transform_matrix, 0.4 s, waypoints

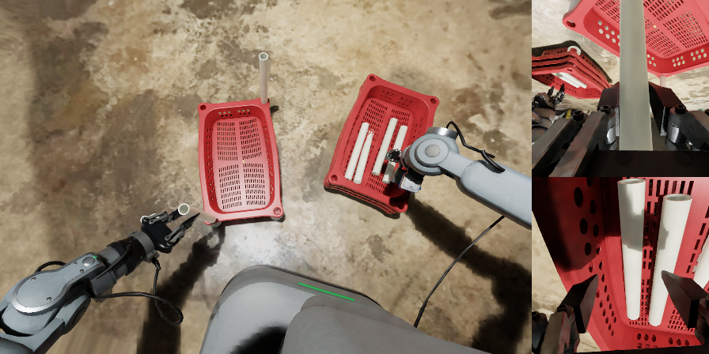R 502 -180 136, 32 -22 -92, 15 97 -18, 63. L 150 393 315, 65 -36 -67, 43 90 -8, 25. Camera 156 204 903, 22 6 -97, 26 -97 0
right matrix: -0.936 0.153 0.316 0.502 0.084 0.971 -0.222 -0.180 -0.341 -0.181 -0.922 0.136; gripper: 0.063
left matrix: -0.633 0.426 0.646 0.150 0.236 0.901 -0.364 0.393 -0.737 -0.078 -0.671 0.315; gripper: 0.025

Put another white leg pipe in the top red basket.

right matrix: -0.919 0.155 0.363 0.510 0.091 0.978 -0.186 -0.166 -0.384 -0.138 -0.913 0.165; gripper: 0.070
left matrix: -0.736 0.318 0.597 0.194 -0.002 0.882 -0.472 0.350 -0.677 -0.349 -0.648 0.310; gripper: 0.000
